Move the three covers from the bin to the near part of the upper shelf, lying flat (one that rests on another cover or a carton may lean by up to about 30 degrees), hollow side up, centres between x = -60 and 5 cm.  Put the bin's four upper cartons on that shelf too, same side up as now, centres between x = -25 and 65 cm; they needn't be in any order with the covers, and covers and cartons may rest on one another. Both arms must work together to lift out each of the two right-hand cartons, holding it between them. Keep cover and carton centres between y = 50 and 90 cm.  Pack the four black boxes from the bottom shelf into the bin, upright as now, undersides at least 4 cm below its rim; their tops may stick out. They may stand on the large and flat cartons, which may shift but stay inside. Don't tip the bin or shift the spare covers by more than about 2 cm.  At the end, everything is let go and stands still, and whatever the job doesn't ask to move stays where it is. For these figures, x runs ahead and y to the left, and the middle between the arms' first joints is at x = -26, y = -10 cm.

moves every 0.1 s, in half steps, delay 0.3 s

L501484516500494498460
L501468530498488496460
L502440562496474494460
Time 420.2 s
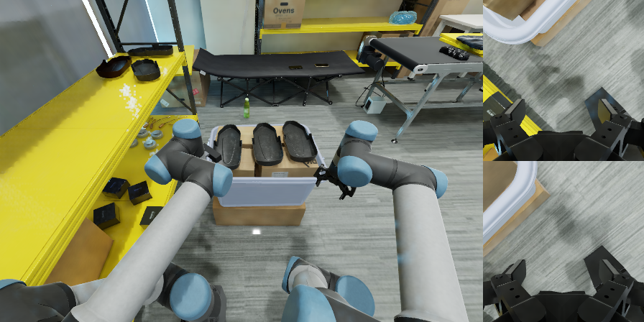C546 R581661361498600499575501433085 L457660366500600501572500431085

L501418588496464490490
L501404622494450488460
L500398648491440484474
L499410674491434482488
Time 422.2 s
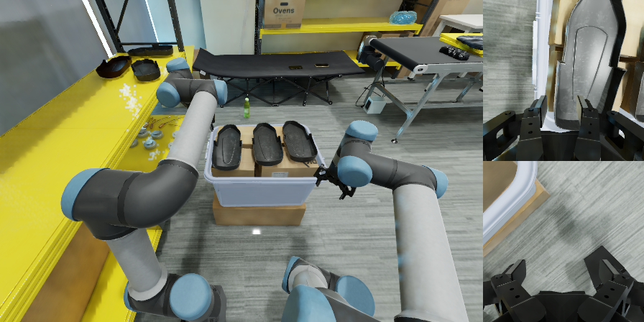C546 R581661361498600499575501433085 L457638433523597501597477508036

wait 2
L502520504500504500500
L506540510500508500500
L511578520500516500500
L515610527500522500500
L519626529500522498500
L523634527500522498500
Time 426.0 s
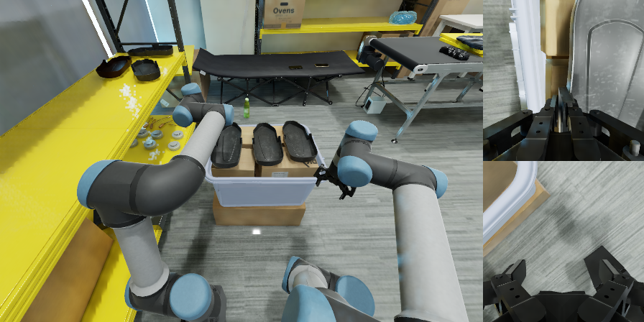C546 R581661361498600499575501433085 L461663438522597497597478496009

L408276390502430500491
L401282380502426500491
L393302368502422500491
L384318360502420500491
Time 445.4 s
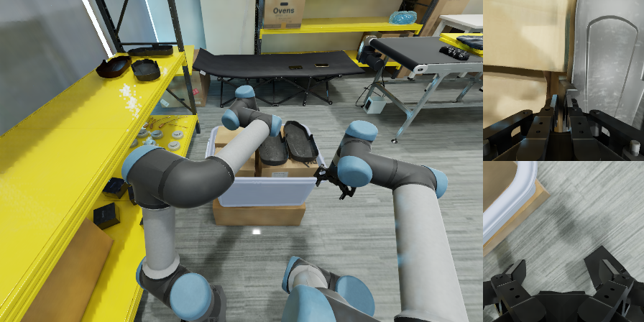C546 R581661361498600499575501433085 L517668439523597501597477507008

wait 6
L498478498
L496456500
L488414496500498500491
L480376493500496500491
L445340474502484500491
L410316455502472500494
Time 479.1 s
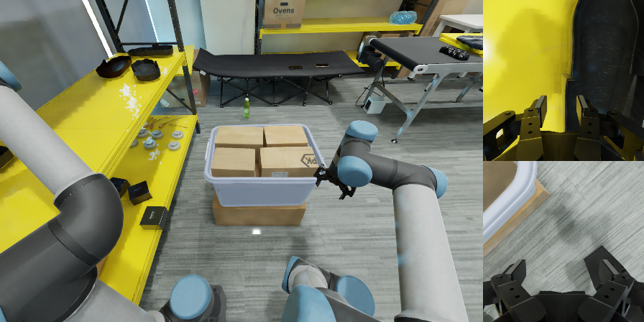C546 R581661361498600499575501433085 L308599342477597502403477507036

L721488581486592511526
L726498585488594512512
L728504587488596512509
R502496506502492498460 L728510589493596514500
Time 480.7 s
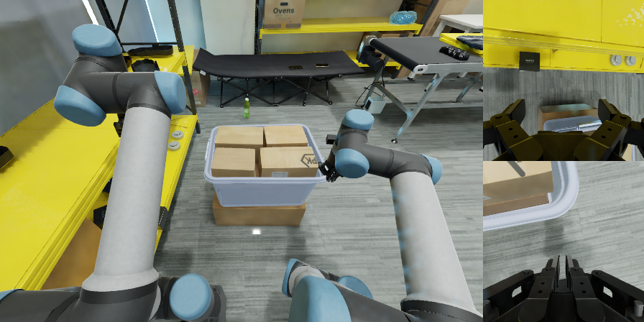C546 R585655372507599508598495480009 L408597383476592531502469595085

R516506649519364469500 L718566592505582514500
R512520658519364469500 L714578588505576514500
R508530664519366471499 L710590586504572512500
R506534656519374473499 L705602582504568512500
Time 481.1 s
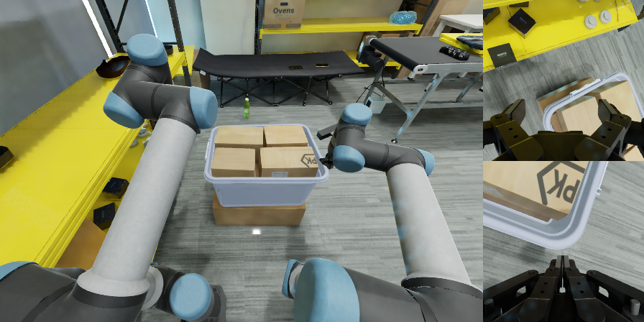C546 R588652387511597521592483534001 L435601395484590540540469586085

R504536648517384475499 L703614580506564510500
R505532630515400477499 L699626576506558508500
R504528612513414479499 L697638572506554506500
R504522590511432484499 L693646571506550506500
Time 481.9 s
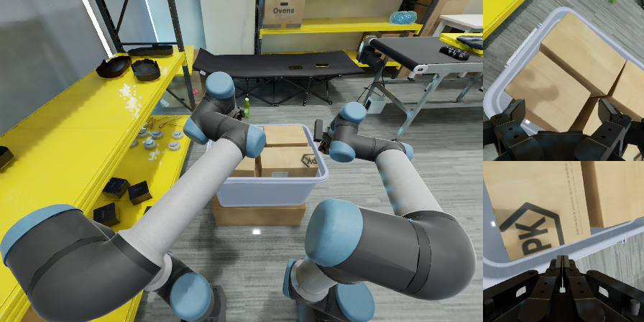C546 R589659422499591541517460590001 L486626416503587550583471547085

R502502510 L668646557506540504500
R502500506 L640624547504534504500
R502500504 L618606539504528504500
L579574527502518502500
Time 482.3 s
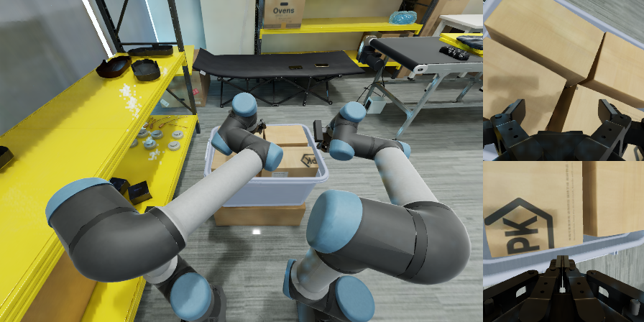C546 R589660426496591542505458591001 L509644424511585551591471530085

L551550516500512502500
L528532509500506502500
L514520503
L508514502
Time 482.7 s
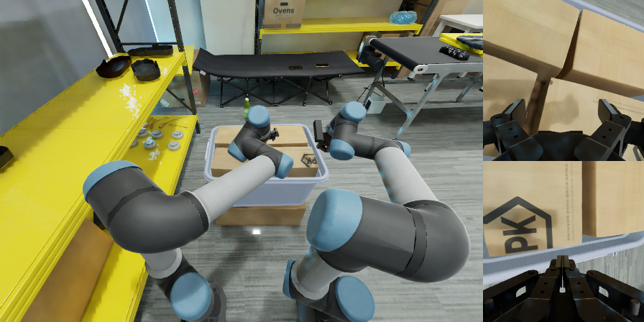C546 R590660427496591542504458591001 L523656429516584551594471518085

L506510500
L504508500
L502506500
hold
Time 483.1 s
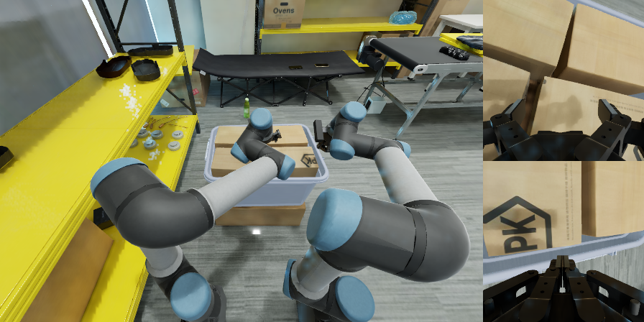C546 R590660427496590542504458591001 L525658430517584551594472516085

hold
hold
hold
hold
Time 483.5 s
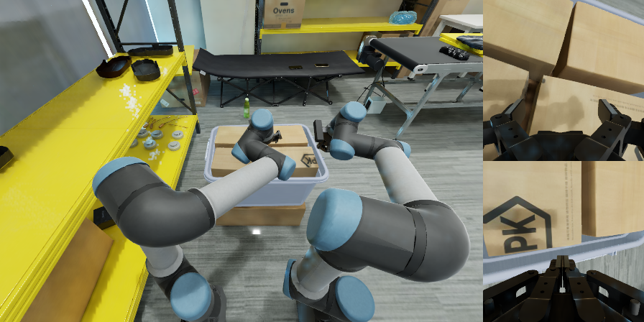C546 R590660427496590542504458591001 L526659430516585551595472516085

R476510497500498504499
R454522494500496510499
R422538493499494516499
R398550490499492522499
R408552492499492520499
R426554493501494516499
R452548494500496510499
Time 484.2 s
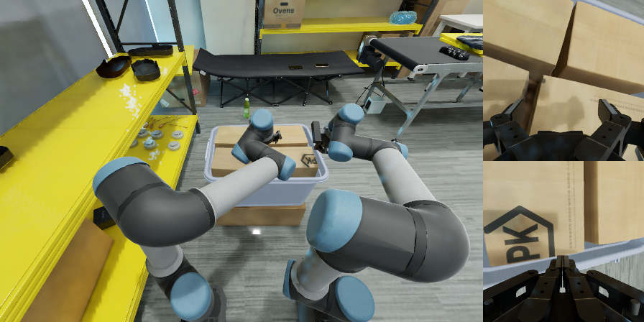C546 R587661427494590542504458591001 L526659430516585551595472516085

R472540497500496506499
R484532499
R492528498
R494524498
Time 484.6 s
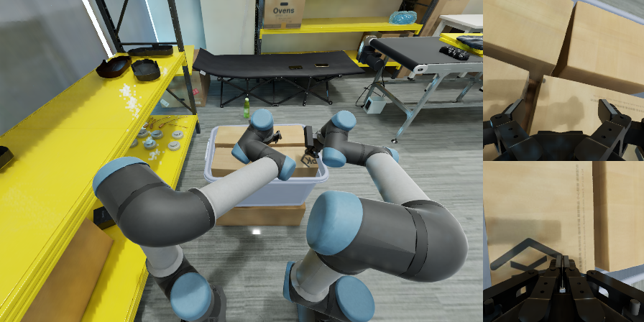C546 R576668426485590542505458591001 L526659430516585551595472516085

R496522498
R496520500
R498518500
R498516500
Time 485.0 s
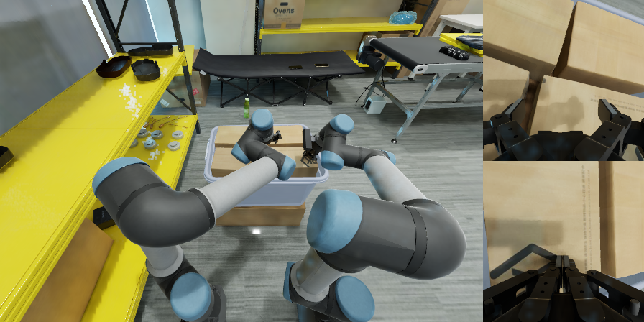C546 R575671426484589542505458591001 L526659430516585551595472516085

R496514498
R496512498
R496512496
R496512496
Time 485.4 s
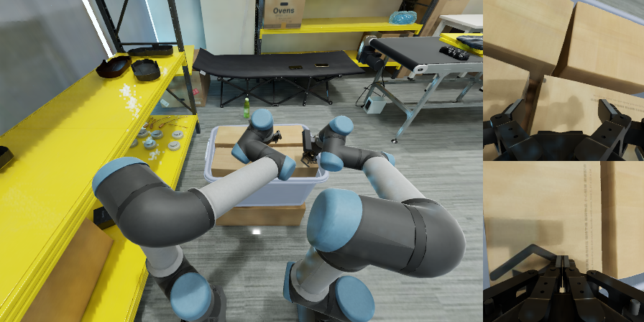C546 R575672426485589543505458590001 L526659430516585551595472516085

R496512496
R496510496
R496510496
R496510496
R496510496
R496510496
R496510496
R496510496
R496508494494500500499
R496506490492500502499
R488506490492500502499
R480508491494498502499
R472508493
R466508493
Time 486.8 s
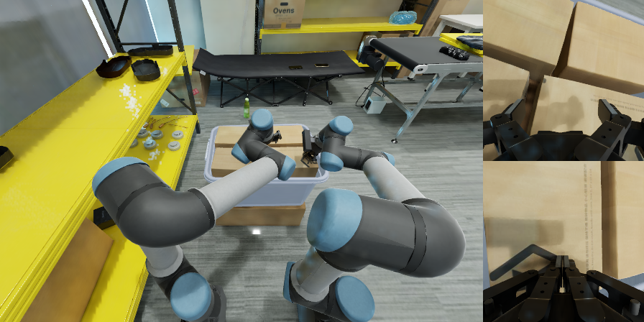C546 R575672426485589542505458591001 L526659430516585551595472516085

R464508493
R466510495
R474510495
R480510495
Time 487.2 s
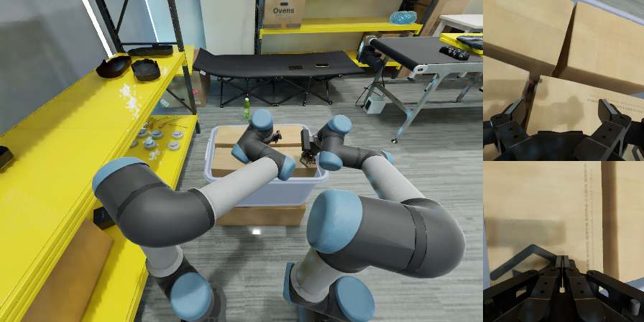C546 R573672425484590541505459591001 L526659430516585551595472516085

R488504496
R494498500500500500499
R498490500
R500480502
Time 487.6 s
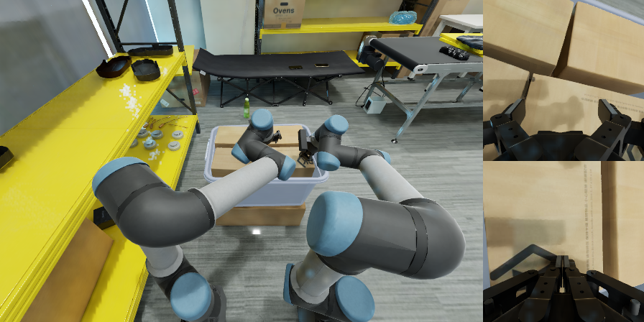C546 R570672425484590541505459591001 L526659430516585551595472516085

R506460502502502498499
R512442502
R552442500502504490499
R590446500501508484499
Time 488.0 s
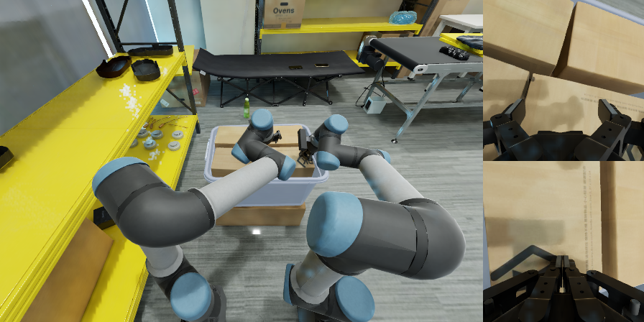C546 R570671425484590541505459591001 L526659430516585551595472516085

R608458500501508480499 L486506497
R614468500499510478499 L474512493500502498500
R588480499499506484499 L474512493
R558486500500504488499 L478510495
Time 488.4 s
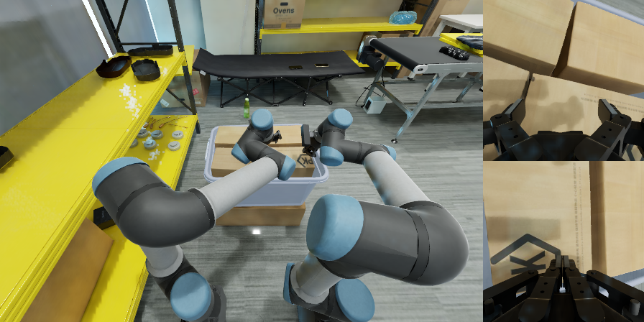C546 R575665426488590542505458591001 L526659430516585551595472516085

R534492499500502494499 L486506497
R518494499 L492504498
R508496500 L494504498
R504496500 L496502498
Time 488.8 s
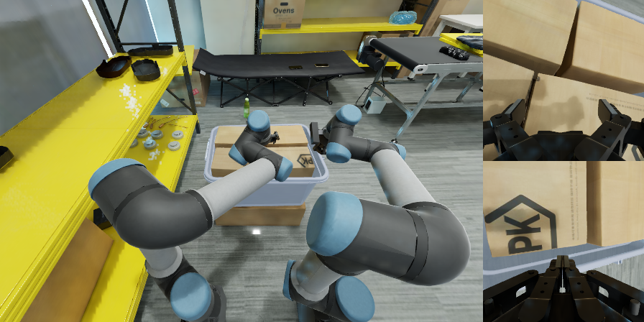C546 R586662426495591542505458591001 L523660430517585551595471516085

L498502498
hold
hold
hold
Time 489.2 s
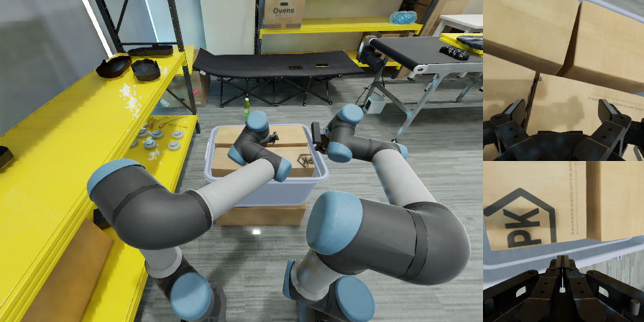C546 R587662426496591542505458591001 L523661429518585551595471515085

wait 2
R500512498 L500512498
R500522498 L500524498
R500534498 L500536496
R502542496 L500544496
R502546498 L500548498
R502548498 L500550498
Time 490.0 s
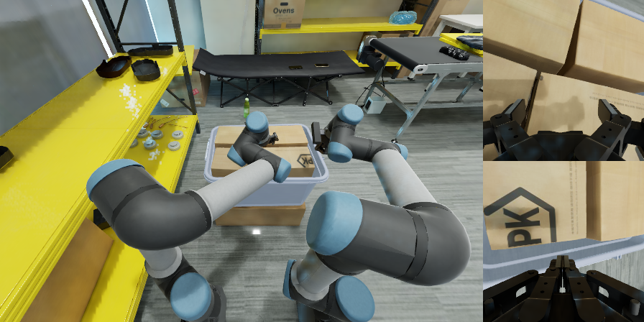C546 R588662426496591542505458591001 L522662429518584551595471515085

R500548498 L500548500
R500548500 L502544500
R500548500 L502540500
R500546500 L502538500
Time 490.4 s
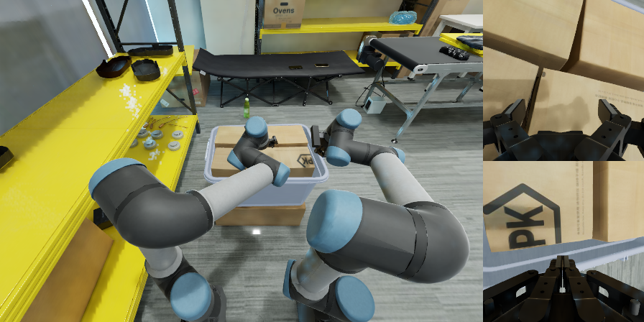C546 R588666425497590542505458591001 L522666429518584551594471515085

R500544500 L508528500
R500540500 L514522499
R502530500 L516514501
R504522500 L516510501
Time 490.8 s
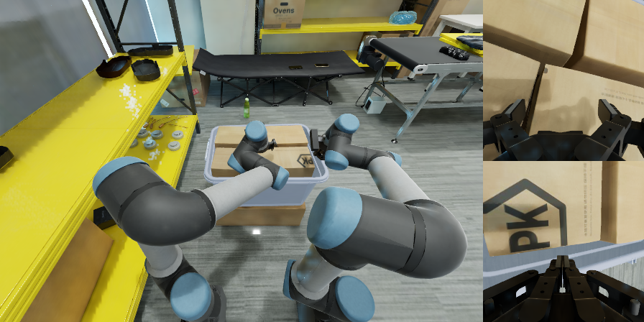C546 R588671425497590542505458590001 L522670429518584551594471515085

R506516500 L516508501
R508512500 L516506501
R506510500 L512508502
R504510500 L510512502
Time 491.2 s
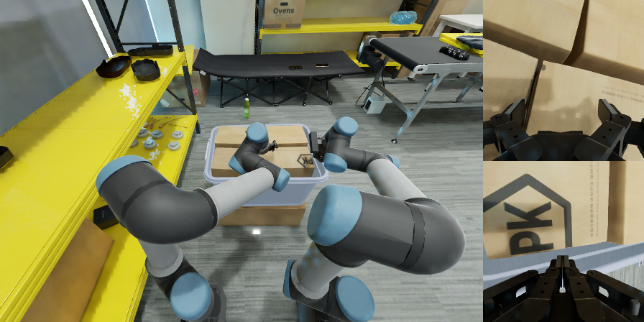C546 R588674425497590542505458590001 L523672429518584551594471515085

R500508498 L508514502
R496508498 L506516502
R488508498 L508516502
R482506499 L510514502
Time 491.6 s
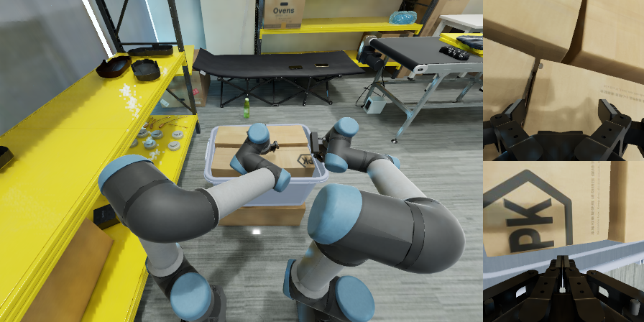C546 R589674425497590542505458591001 L524673429518584551594471515085

R480504501 L514510499
R480504501 L516506497
R480504501500498502499 L518504497500502498500
R482504499 L520502497
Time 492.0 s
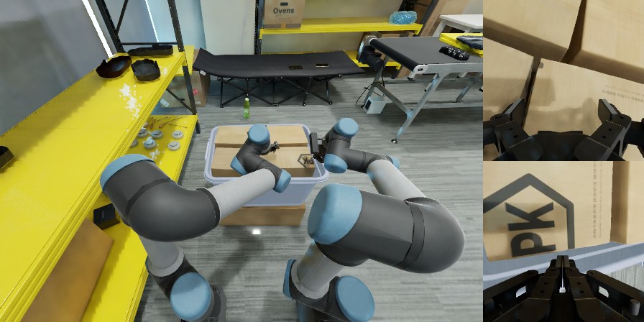C546 R588675425496591542505458591001 L525674429518584551594471515085

R484504499 L518502497
R484504499 L516502497
R486504499 L514502497
R486502499 L514502499
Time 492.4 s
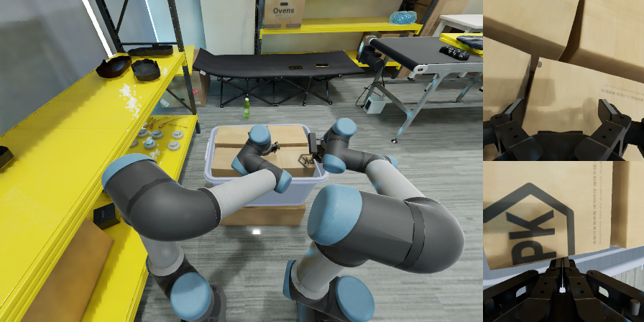C546 R587675425496591542505458591001 L526674429518584551594471515085

R486502499 L514502499
R486502499 L514502497
R486502499 L512502498
R486502499 L512502498
R486502499 L512502498
R486502499 L514502497
R486502499 L514502497
R486502499 L512502498
R486502499 L512502498
R486488499500496504499 L514486497
R486472501500496506499 L514470499498502496500
R486444501498494512499 L512440498498504492500
R488418500501492516499 L512412500500504488500
R488384500501490522499 L512376498499504484500
R488358500501486526499 L512350498501504482500
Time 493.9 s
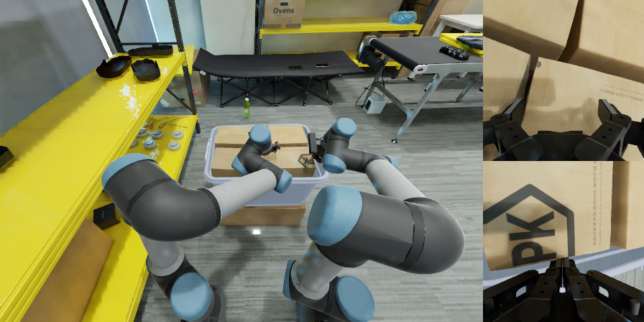C546 R587675425496591542504458591001 L526674428518584551594471515085

R488338500501486530499 L510330498501504480500
R488326500501484530499 L510318498501504478500
R488332500501486530499 L510324498501504480500
R486342501501486528499 L510336498499506480500
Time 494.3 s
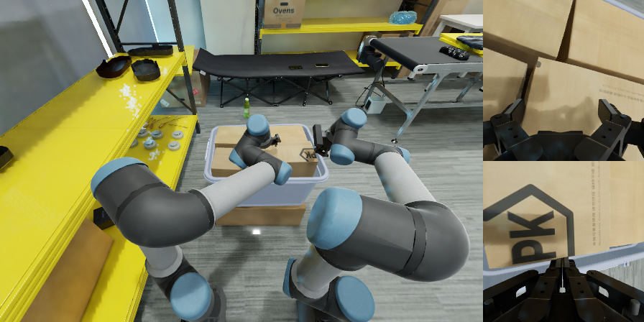C546 R587663425488590541505459591001 L526661429522584550593466515085

R486368501501488522499 L510362496499504484500
R486390501501490518499 L510386496499504486500
R486424499503494514499 L510420496500504490500
R486452501502496510499 L512448496500504492500
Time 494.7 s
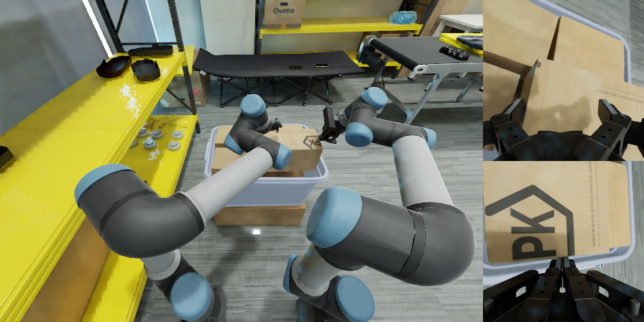C546 R587644426475588540504460591001 L526641429529582550590460514085

R486472501502496506499 L512468498500504494500
R486484501 L512480498
R486490501 L512486498
R486492501 L512490498
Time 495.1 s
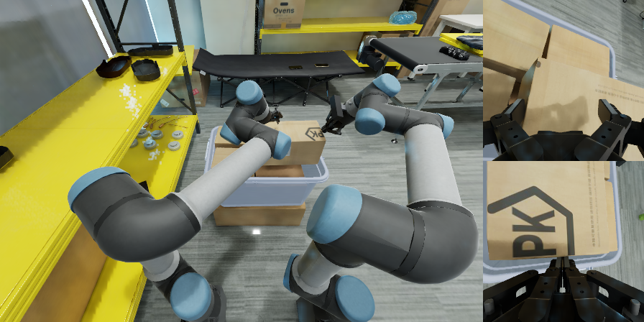C546 R587634426470586540504459591001 L526631429532581549589456514085

R486494501 L512490498
R486494501 L512492498
R486494501 L512492498
R486494501 L512492498
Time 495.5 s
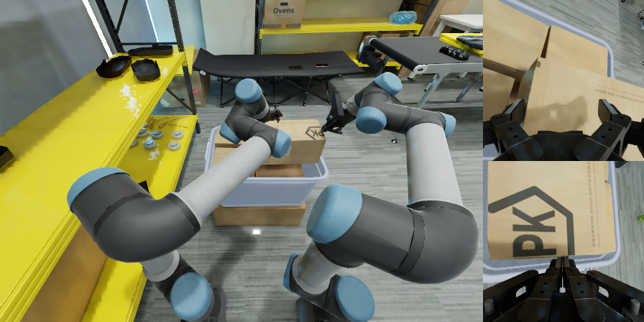C546 R587633426469586540504459591001 L526630429533581549589456513085

R486494501 L512492498
R486494501 L512492498
R486494501 L512492498
R486496501 L512492498
R486496501 L512492498
R472488499500498504499 L498484496502500496500
R460480498500496506499 L486476495
R434468497500494510499 L458462494502496492500
R414456495501492514499 L436452491500492488500
R384440495501488518499 L406438490499490484500
R362426493501486522499 L381426487499488482500
R344416492501484524499 L361416485499486480500
R332410491501482526499 L349410484499486480500
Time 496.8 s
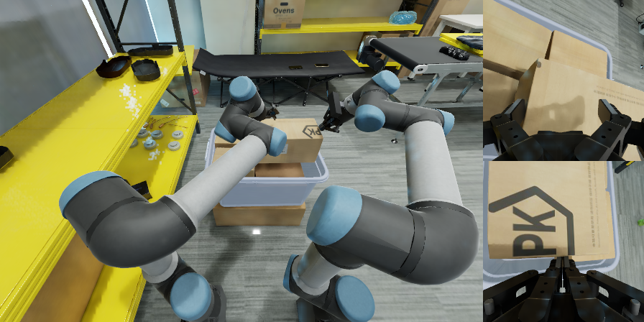C546 R582631425466585539504460591001 L520627428534580550587454515085

R323406489501482526499 L343406482501486478500
R321404487499482528499 L339404482501486478500
R319406487499482528499 L337400482501486478500
R319406487499480530499 L337400482501486476500
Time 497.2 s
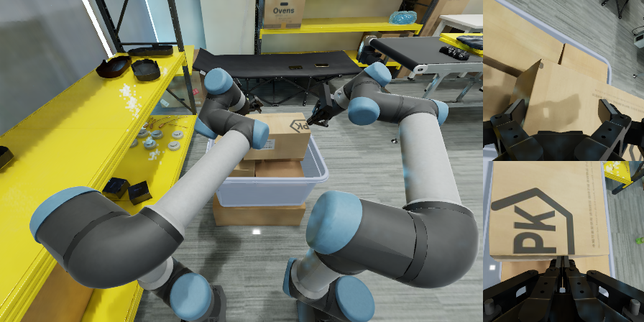C546 R569624425458583537503460592001 L506619427536578552583448520085

R319406487499480530499 L337398482501486478500
R319406487499480528499 L337398482501486478500
R319406487497482528499 L335398482503484478500
R319408487497482528499 L335398482503482478500
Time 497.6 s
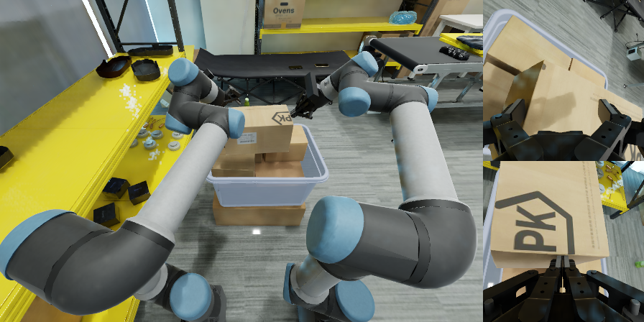C546 R546612424446577534500460592001 L483607425539574555576441526085

R319408485497482528499 L335398480503484480500
R319408485497482526499 L337398480505484482500
R319408485497482526499 L337400480508488488500
R319408485497482526499 L339402480510492492500
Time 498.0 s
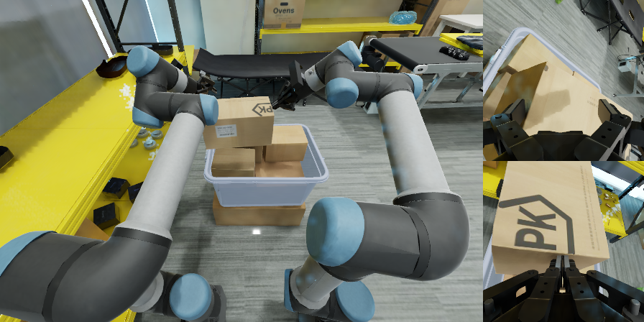C546 R529602424436571530498460592001 L465597424541571558570435530085

R317412483497482526499 L339408480512496494500
R317416483497480526499 L339412478512498496500
R315424481497480528499 L339420478514500497500
R313430481497480528499 L337426478514500497500
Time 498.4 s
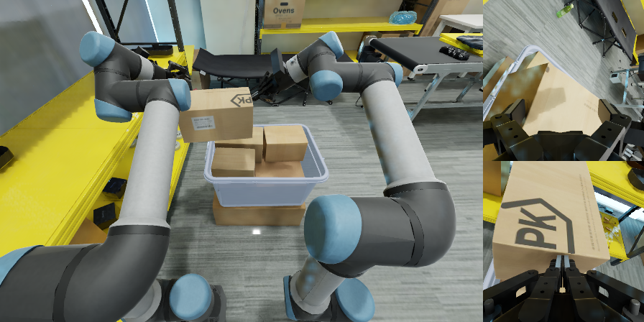C546 R506591423427564524496461592001 L441584421541566563563430533085

R311440479497480526499 L335436476514498497500
R311446479497482526499 L335442476514498499500
R309456477497482524499 L333452477512496500500
R307464476497482524499 L331460477512496502500
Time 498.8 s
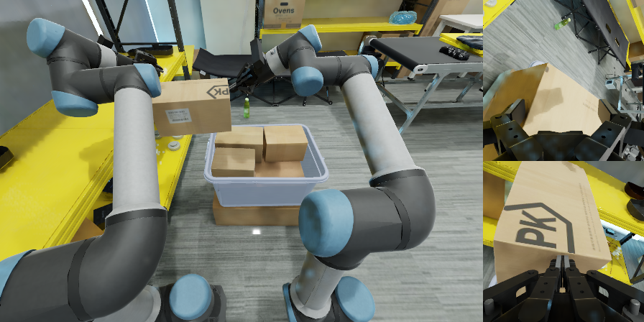C546 R486582422419556518494462592001 L421574418540562567562428530085

R305474476497482522499 L327470477512494502500
R303482474497482522499 L325478477512494502500
R301490472497482522499 L325486475512494502500
R299496472497482524499 L323492475512494502500
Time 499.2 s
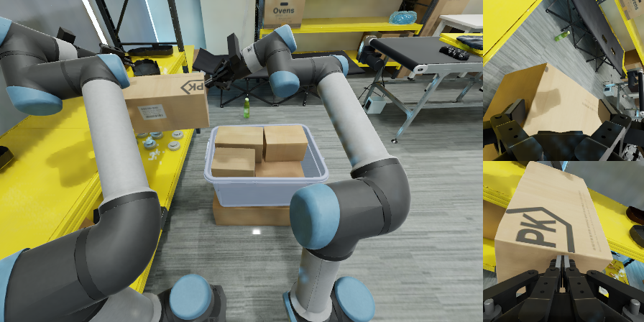C546 R467578421414549512492462592001 L403569416539560570562427528085

R297502470497482524499 L321496475512494504500
R297506470497482522499 L321500475512494504500
R301506468497482522499 L325500475512494504500
R305508468495482522499 L329502477512494502500
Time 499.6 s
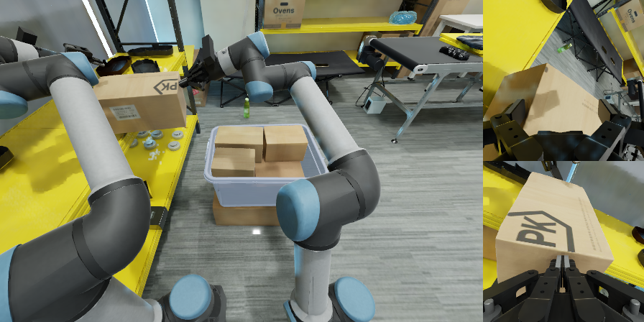C546 R442576420408540506489462592001 L378566412535556575562426527085

R325510469497482520499 L349506480512494502500
R343514470497484518499 L367508483510496502500
R375522473496488512499 L399516488508498502500
R403530474498490508499 L426524493
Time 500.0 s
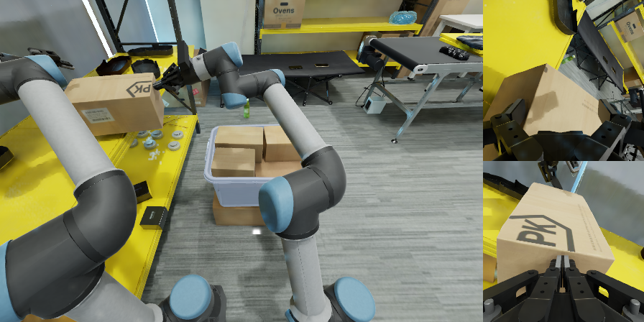C546 R419577418405532500487462592001 L356567409531553579563426525085

R429536477498492504499 L452532496
R449540478498494502499 L470536499
R463544481 L484540503
R473546481 L494544504
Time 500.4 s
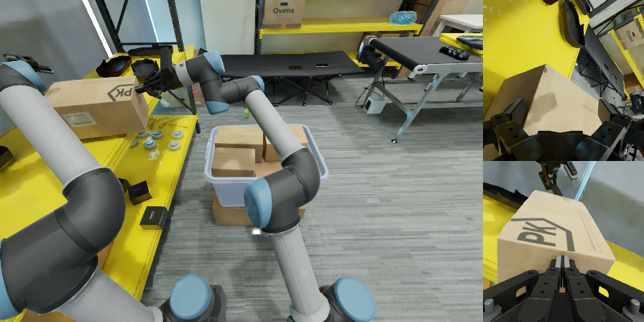C546 R406579417404526495485462591001 L342569406529551581563426524085

R479538483 L500536506
R483526485 L506522506
R485516483 L508510504
R487508482 L508504504
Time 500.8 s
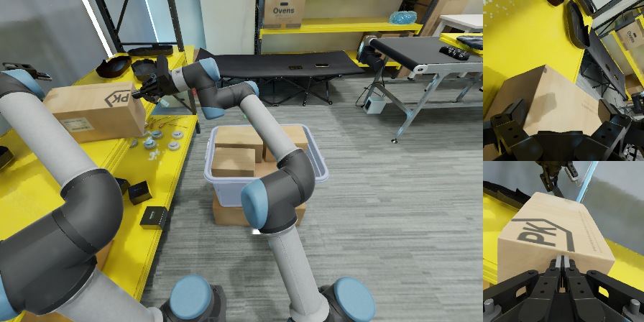C546 R401584416403525494484462591001 L338574406528551581563426524085

R489504484 L508498504
R489500484 L508496504
R489498484 L508496504
R491496484 L508496504
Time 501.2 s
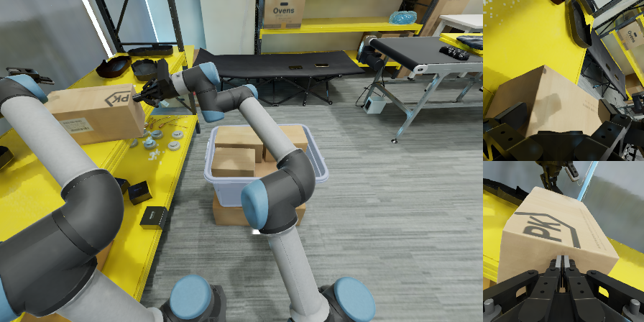C546 R400587416403525494484463591001 L338577406529551581563426524085

R491496484 L508496504
R491496484 L508496504
R491496484 L508494504
R491496484 L508494504
R491496484 L510494504
R491496484 L508494504
R502494488 L498496500500500498500
R512492494502500502499 L486498497
R530490497 L478494499504498500500
R546486502 L470490501506498502500
R578478509502502498499 L473462515520498503500
R607474516 L475436529532498507500
